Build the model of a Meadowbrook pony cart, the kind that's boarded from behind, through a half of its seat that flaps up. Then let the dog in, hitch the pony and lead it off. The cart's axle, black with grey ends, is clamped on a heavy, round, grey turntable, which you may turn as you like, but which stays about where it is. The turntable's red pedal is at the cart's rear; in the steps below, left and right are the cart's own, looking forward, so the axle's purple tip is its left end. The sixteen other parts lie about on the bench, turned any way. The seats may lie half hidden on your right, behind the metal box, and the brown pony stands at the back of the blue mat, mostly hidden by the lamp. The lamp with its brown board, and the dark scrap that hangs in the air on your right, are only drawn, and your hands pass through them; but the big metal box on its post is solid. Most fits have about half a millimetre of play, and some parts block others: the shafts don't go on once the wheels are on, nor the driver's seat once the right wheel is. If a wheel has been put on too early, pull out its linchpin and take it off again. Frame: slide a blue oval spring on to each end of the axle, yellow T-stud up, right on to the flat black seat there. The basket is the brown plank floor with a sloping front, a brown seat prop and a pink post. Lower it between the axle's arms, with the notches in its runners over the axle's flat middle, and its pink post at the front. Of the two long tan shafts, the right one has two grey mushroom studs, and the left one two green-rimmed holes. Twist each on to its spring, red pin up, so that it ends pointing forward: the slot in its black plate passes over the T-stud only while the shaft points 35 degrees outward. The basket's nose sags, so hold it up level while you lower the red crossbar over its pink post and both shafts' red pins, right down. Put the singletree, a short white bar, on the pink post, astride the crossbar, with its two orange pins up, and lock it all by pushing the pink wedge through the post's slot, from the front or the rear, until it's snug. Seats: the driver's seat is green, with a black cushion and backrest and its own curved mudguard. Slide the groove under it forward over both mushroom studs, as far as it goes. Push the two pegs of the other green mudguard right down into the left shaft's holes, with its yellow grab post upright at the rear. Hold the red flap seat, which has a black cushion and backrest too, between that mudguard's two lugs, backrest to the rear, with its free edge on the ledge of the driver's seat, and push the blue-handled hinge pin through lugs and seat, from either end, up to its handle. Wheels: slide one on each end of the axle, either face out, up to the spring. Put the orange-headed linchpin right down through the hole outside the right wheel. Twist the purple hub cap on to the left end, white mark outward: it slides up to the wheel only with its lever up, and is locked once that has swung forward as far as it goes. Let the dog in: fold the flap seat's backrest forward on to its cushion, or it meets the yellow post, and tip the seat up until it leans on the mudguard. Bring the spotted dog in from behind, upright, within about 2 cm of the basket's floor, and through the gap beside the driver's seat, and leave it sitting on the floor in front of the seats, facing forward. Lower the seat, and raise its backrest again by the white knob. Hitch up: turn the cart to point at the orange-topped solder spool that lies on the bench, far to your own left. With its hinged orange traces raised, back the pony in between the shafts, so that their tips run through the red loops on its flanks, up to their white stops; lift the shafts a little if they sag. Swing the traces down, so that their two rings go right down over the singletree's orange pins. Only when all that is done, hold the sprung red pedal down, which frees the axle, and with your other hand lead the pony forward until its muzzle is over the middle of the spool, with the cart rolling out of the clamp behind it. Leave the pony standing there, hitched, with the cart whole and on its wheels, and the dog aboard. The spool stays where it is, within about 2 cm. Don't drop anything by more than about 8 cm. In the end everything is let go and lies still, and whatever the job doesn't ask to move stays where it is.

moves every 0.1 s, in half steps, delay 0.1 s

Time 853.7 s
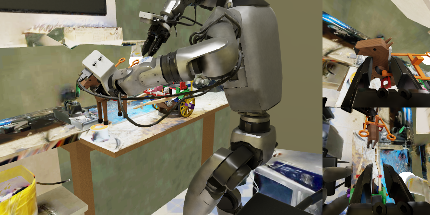C517 R489521455451579464427484566019e544474497 L457538423436519575556446562033e528513378

R495500495488500497500e493534515 L496496489e508510502
R499498496492498500500 L496496489e508512502
R497492497494498501500 L497496487
R499496496494498501500 L497496487
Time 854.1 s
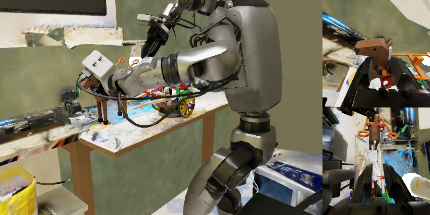C517 R489523455453578460427490567019e543478499 L457538424436519575557446562033e528515378

R498498498494498499500 L497496487
R501500496494498499500 L497496487
R499498496494498501500e496522507 L497496487
R499500496494498501500e496526507 L497496487
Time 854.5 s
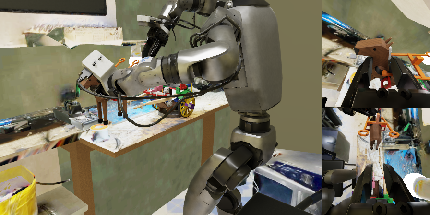C517 R490524455455578457426495568019e543480499 L457537423436519575556446562033e529515378

R499498496494498501500 L498496489
R497494495494498501500 L499498494
R499498496494498499500 L499498496
R499498496494498499500 L499498496
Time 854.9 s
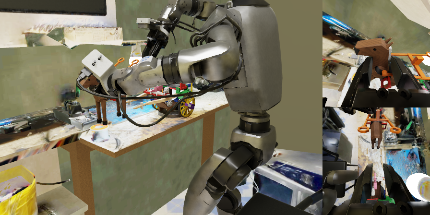C517 R490525455456577454427499568019e543483500 L457537422435519574556446563033e529515378

R499496494 L499498496
R499496496 L499498496
R499494496 L498498498e503508503
R499494496 Le503508503
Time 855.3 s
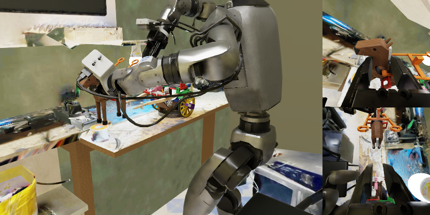C517 R490526455457577453427501568019e543483500 L457537422435519574556446563033e529515378

R499494496
R499492496
R499492496
R499492496
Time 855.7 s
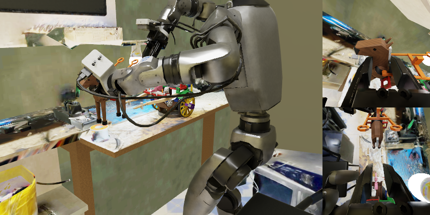C517 R490526455457577453427501568019e543484500 L457537422435519574556446563033e529516378

R499492496
R499494496
R499494496
R498494498
R498494498
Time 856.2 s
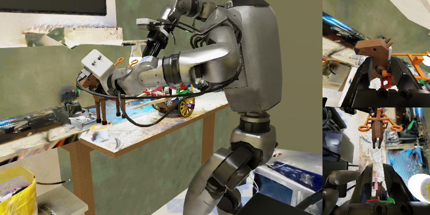C517 R490526454457577453426500567019e543484500 L456537422435519574556446563033e530516378

R498496498
R498496498
R498496498
R498496500
R498496498
R498496498
R498496498
R498496498
R498496498 L511502506
R498496498 L520504512502502500490
R498496498 L529504518
R498496498 L523504517
L523510517500504498490
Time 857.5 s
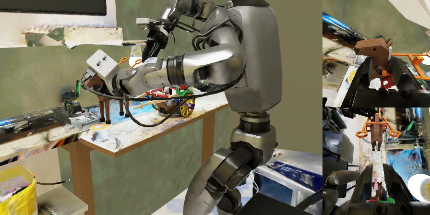C517 R490525454457577453426500567019e543484500 L460537424435518574556446562033e532517378

L519514516
L521518517
L519516514
L515516514
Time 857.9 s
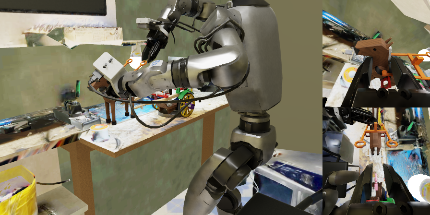C517 R490525454457577452426500567019e543484500 L463539427436518575557445562033e534518379

L512518511
L510522510
L508518510
L508516510
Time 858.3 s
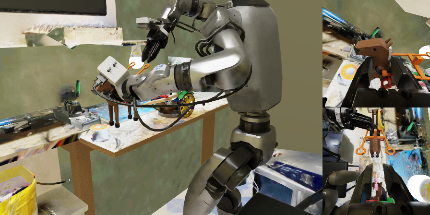C517 R490525454457577452426500567019e543483500 L464542428436519575557445562033e535520379

L509516508
L507514508
L507512508
L505512507
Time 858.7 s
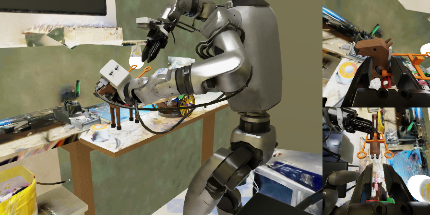C517 R490525454457577452426500567019e543483500 L465544429436518575557446562033e536521380

L505512505
L505512505
L505512503
L505512505
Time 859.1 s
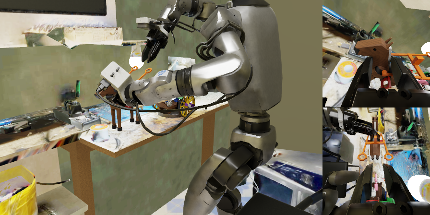C517 R490525454457577452426500567019e543483500 L466545430436519575557446562033e536522380

L505510505
L505510505
L505512505
L505512505
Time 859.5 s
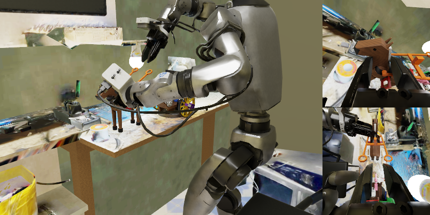C517 R490525454457577452426500567019e543483500 L466546430436519575557446562033e536522380

L505512505
L507510506
L507510506
L505508505
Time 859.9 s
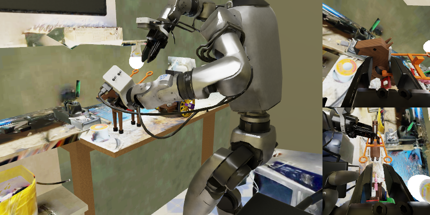C517 R490525454457577452426500567019e543483500 L467547430436519575556446562033e536523381

L503506505
L503504505
L503504503
L503504503
L503504503
L503504503
L503504503
L503504503
L503504503
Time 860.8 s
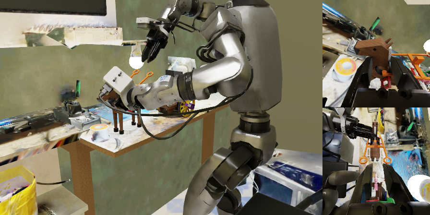C517 R490525454457577452426500567019e543483500 L467548431436519575557445562033e536523381

hold
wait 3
L501502504
L502502509
L504504509
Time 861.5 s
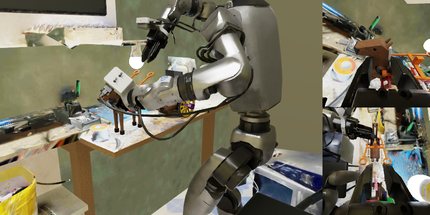C517 R490525454457577452426500567019e543483500 L467548431436518575557445561033e537524381

L506504510
L508504510
L508502510
L509502508
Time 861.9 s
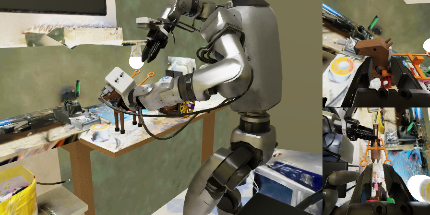C517 R490525454457577452426500567019e543483500 L467548432436518575557445561033e537524382

L509502508
L509502506
L509502506
L509502506
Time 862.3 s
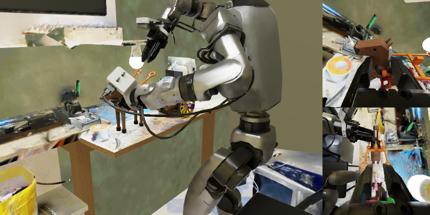C517 R490525454457577452426500567019e543483500 L468548433436518575557445561033e537524382

L509502508
L509502508
L509502508
L509502506
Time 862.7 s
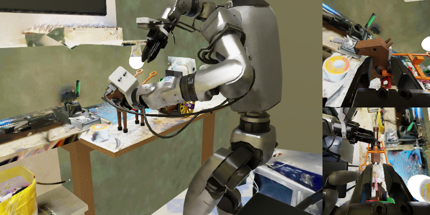C517 R490525454457577452426500567019e543483500 L469548434436518575557445561033e538525382

L507502504
L505502503
L503502503
L503502503
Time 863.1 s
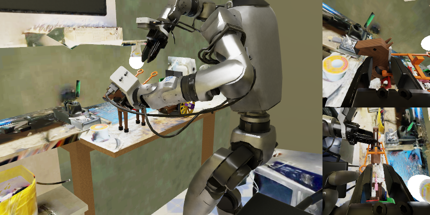C517 R489525454457577452426500567019e543483500 L470548435436518575557445561033e538525382

L504502501
L504502501
L504502501
L504502501
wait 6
L503502505
L505502507
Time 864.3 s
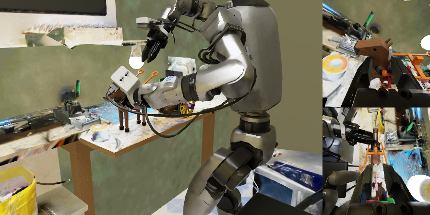C517 R489525454457577452426500567019e543483500 L470548435436518575557445561033e539525382

L508502510
L509502508
L507502508
L505502505
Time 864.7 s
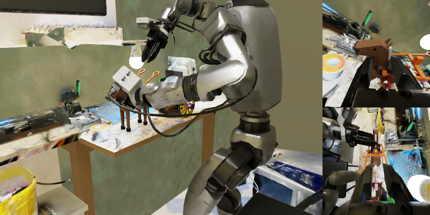C517 R489525454457577452426500567019e543483500 L471548437436518575557445561033e539525382

L505502505
L507502508
L507502508
L507502508
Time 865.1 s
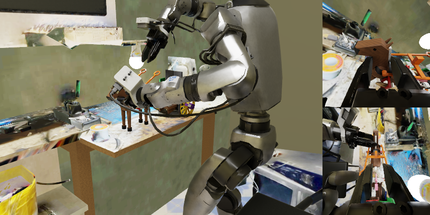C517 R489525454457577452426500567019e543483500 L472548437436518575557445561033e540525382

L507504508
L505504505
L505504505
L507504506
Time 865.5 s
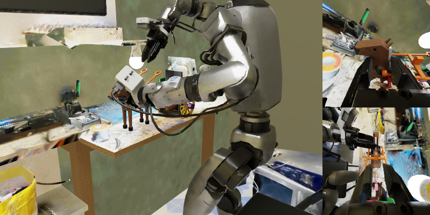C517 R489525454457577452426500567019e543483500 L473548438436518575557445561033e540526383

L507504508
L509506508
L507506506
L505506505
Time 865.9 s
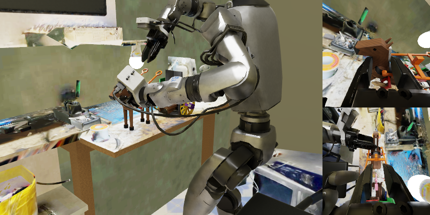C517 R489525454457577452426500567019e543483500 L473548439436517575557445561033e541526383

L503506503
L502506502
L502506502
L502506502
L502506502
L502506502
L502506500
L502504500
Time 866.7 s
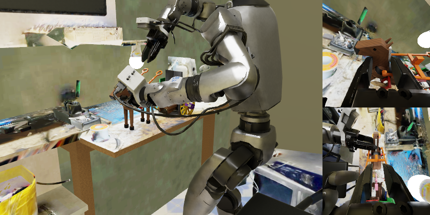C517 R489525454457577452426500567019e542484500 L474548440436517575557445561033e541526383

L502504500
L502504500
L502504500
L502504500
R497510497 L502504500
R491520492 L502504500
R490528492502500500500 L502504500
R489528494
R492518498
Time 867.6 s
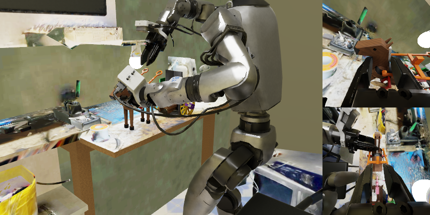C517 R488528452457577452425500566019e541485499 L474548440436517575557446561033e541526383

R492518498502502502500
R492520498
R493522496
R493520496504502501500
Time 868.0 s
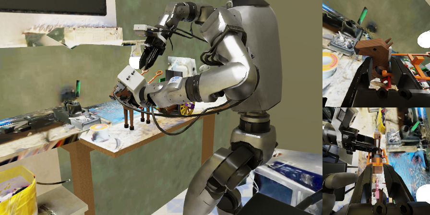C517 R487531450456576452425499566019e540487498 L474548440436517575557446561033e541526383

R494518499
R494518499
R494516501
R494514501
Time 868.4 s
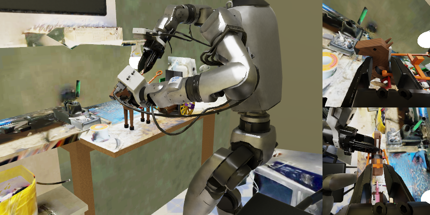C517 R486533450456577453426498567019e539488496 L474548440436517575557445561033e541526383

R496514501
R498516500
R498516498
R497514497
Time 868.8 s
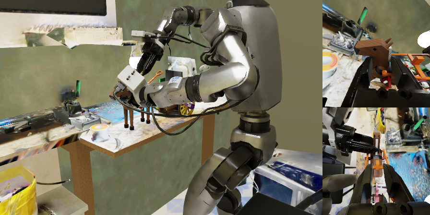C517 R486535449455577454426498567019e539489495 L474548440436517575557445561033e541526383

R496514499
R496514499
R498516500
R498516500
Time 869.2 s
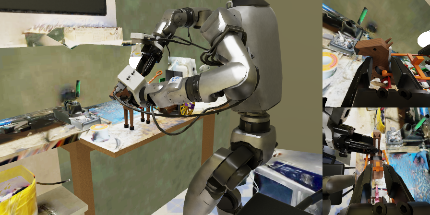C517 R485536449455577454426497567019e538490495 L474548440436517575557446561033e541526383

R498516500
R498512500
R500508500
R502506502
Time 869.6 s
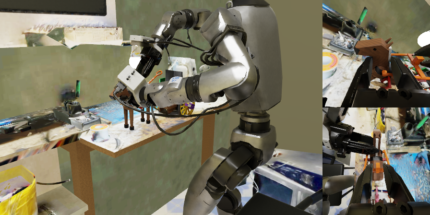C517 R484537448455576454426497567019e538491494 L474548440436517575557445561033e541526383

R502506500
R502506500
R502506500
R502506502
R502506502
R502504500
hold
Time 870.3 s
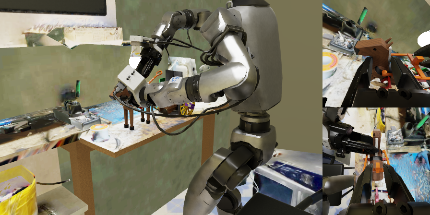C517 R484538448455577454426498568019e538491494 L474548440436517575557445561033e541526383

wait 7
R500500500500500500495
R500500500500500500495
R500500500500500500495
R500500500500500500495
R500500500500500500495
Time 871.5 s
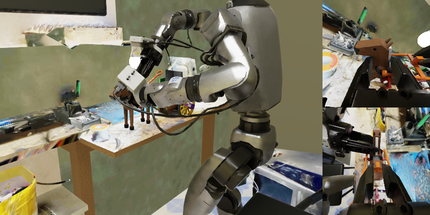C517 R484538448455577454426498568012e538492494 L474548440436517575557445561033e541526383

R500500500500500500495
R500500502500500500495
R500500500500500500495
R500500502502500500495
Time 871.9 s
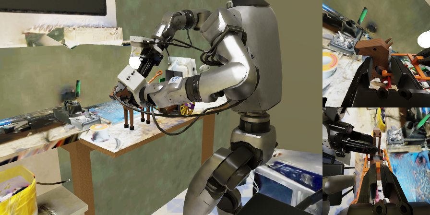C517 R484538448456577454426498567007e538492494 L474548440436517575557445561033e541526383

R500500502502500500495
R500500500500500500495
R503506505500500500508
R507512508
R508516512
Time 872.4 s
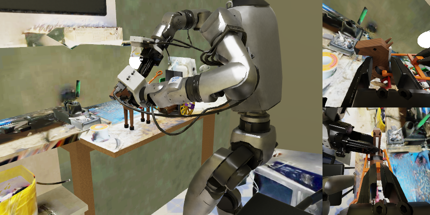C517 R485538449455576453426498567007e538492494 L474548440436517575557445561033e541526383

R506514511
R504514509
R504514509
R504514509
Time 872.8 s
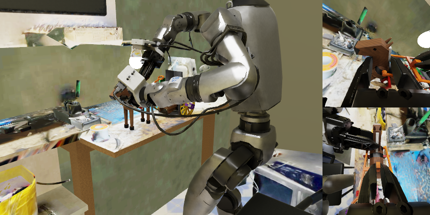C517 R486540450456577453426498567007e539493496 L474548440436517575557445561033e541526383

R503514507
R503510507
R501510506
R501508504
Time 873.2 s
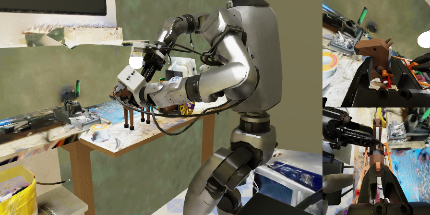C517 R486543451456577454426498567007e539495497 L474548440436517575557445561033e541526383

R501510506
R501508504
R501510504
R501510504
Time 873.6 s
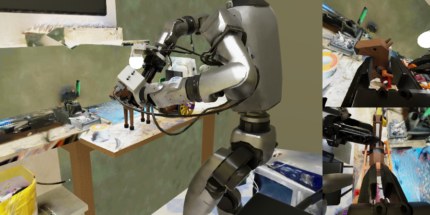C517 R487544451456577454426498567007e540495497 L474548440436517575557445561033e541526383

R501512504
R501508504
R499508504
R499508504
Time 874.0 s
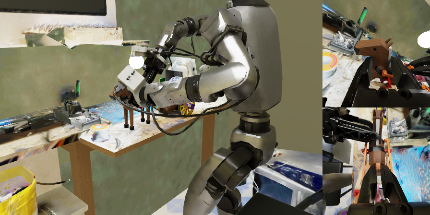C517 R487546451456577454426498567007e540496497 L474548440436517575557445561033e541526383

R499512504
R502510502
R500506500
R502504500
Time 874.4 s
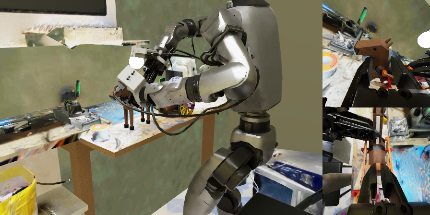C517 R487547452456577453426498567007e540497497 L474548440436517575557445561033e541526383

R500504502
hold
R500504502
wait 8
R502506500
R502510500
R502508500
R502506502
R502506502
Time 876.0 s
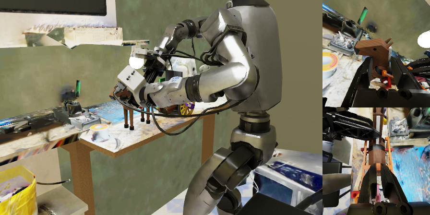C517 R487547451455576453426498567007e540498497 L473548440436517575557446561033e541526383

R502506500
R502506502
R502506502
R502506502
R502506502
R502506502
R502506502
R502504502
R502504502
R502506502
R502504500502500498514
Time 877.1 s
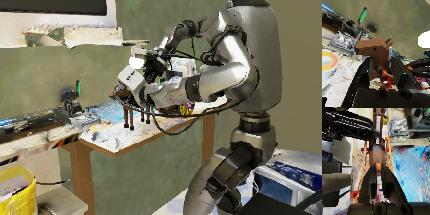C517 R487547451455576453426498567007e540498497 L473548440436517575557446561033e541526383

R502504502502500498511
R501504504502500498506
R501502506
R501502506
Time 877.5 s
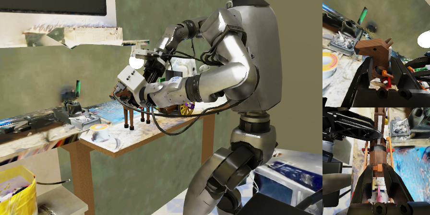C517 R487548451456576453425498567017e540497497 L474548440436517575557446561033e541526383

R501502506
R504492509
R510480512
R511470515500502500500
R511462506
R510464502
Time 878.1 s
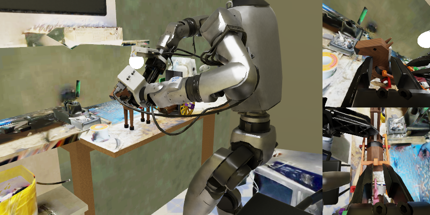C517 R488545454455577455426497568017e541496500 L474548440436517575557446561033e541526383

R513466505493500503505
R517468508489502504505
R518466510487504505500
R519466506485504505500
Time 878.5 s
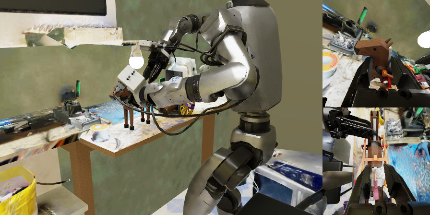C517 R491541457453575453428498569022e544494504 L474548440436517575557446561033e541526383

R518466504485502505500
R520470504482504506500
R521474507478506508500
R525474507476506509500
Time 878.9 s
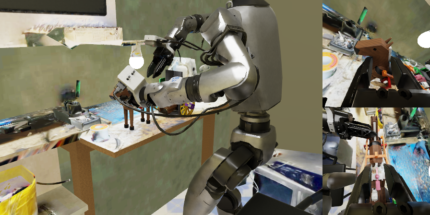C517 R494537459449569448430502572022e550495509 L474548440436517575557446561033e541526383

R522472505477504509500
R520470504479504512500
R522472505479506512500
R523472509477506513500
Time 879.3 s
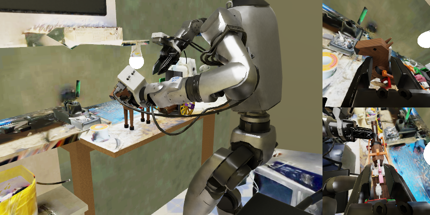C517 R499535462444560443434509574022e557498515 L474548440436517575557446561033e541526383

R519472506479504512500
R517472506481504512500
R521472507479506512500
R524472511477506513500
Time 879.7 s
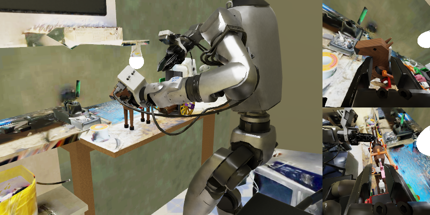C517 R502533464439551440437514576022e564501518 L474548440436517575557446561033e541526383

R519472508481504512500
R519472508483506515500
R521474509481510514500
R524474513479512514500
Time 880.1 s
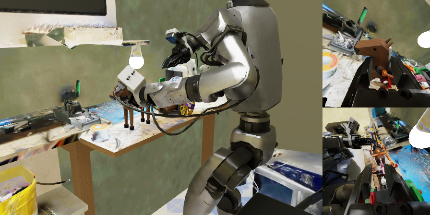C517 R506531467432540438441520578022e573504520 L474548440436517575557446561033e541526383

R517474508485508513500
R516474512485510513500
R518476512485512513500
R521476517483516515500
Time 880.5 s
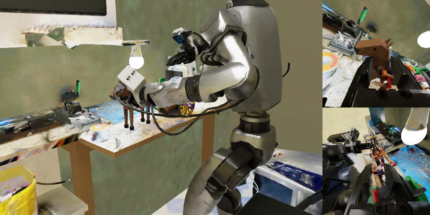C517 R510529470425530441447525581022e581506520 L474548440436517575557446561033e541526383

R514478509487510512500
R514480511489514512500
R515480514487518512500
R521482519485520513500
